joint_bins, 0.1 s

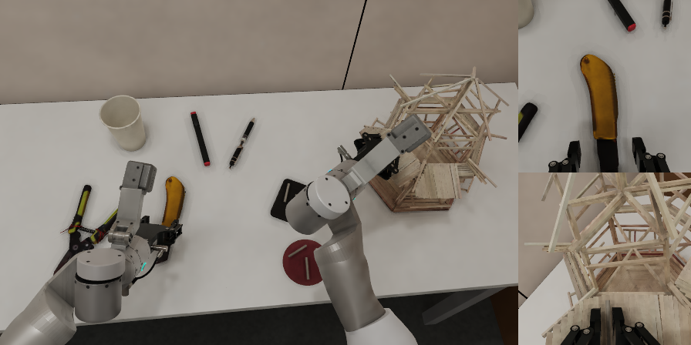R joints 41 -7 -23 -73 36 10 -77, 622 -219 170, 67 -60 -43, -73 -64 -24, 11. L joints -37 51 48 -109 -93 39 50, 503 207 72, 64 -9 -76, -13 -99 1, 51. Camera 181 21 870, 48 0 -88, 1 -100 1

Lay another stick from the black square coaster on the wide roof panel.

128 128 128 128 128 128 128 63 128 128 128 128 128 128 128 184
